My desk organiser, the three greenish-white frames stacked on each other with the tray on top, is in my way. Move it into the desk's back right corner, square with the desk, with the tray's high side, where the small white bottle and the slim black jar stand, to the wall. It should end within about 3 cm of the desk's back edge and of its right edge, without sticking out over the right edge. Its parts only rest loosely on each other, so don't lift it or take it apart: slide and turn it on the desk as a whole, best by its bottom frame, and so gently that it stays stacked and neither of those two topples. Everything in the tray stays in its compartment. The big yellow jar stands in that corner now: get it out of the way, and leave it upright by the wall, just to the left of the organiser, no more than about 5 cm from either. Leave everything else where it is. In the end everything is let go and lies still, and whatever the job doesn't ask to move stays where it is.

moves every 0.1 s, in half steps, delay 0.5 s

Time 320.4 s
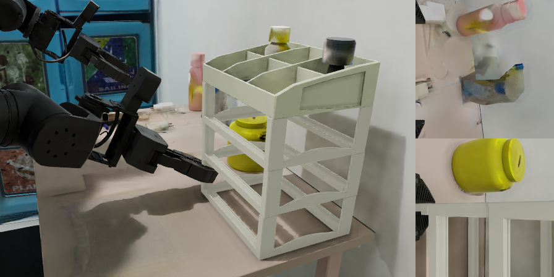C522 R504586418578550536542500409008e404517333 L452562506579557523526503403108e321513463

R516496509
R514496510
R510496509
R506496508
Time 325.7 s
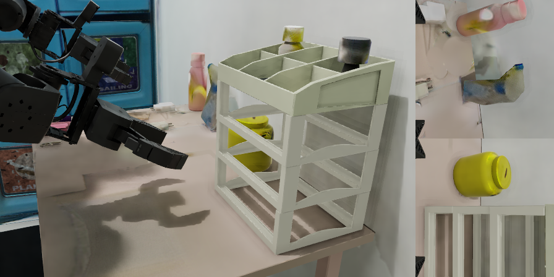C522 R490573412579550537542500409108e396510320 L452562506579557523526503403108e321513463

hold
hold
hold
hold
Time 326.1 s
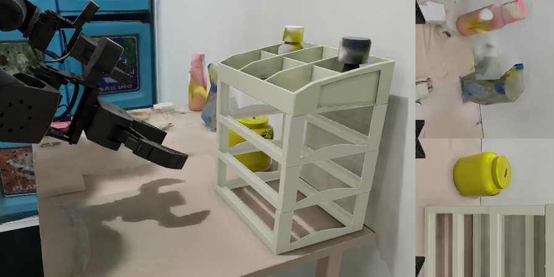C522 R490573412579550537542500409108e396510320 L452562506579557523526503403108e321513463

hold
hold
hold
hold
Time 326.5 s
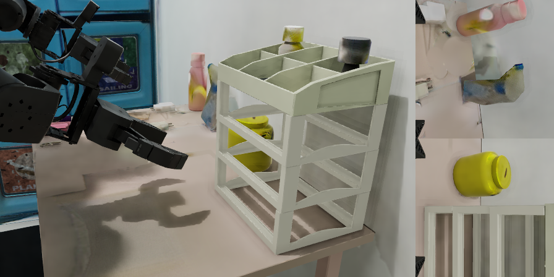C522 R490573412579550537542500409108e396510320 L452562506579557523526503403108e321513463

done
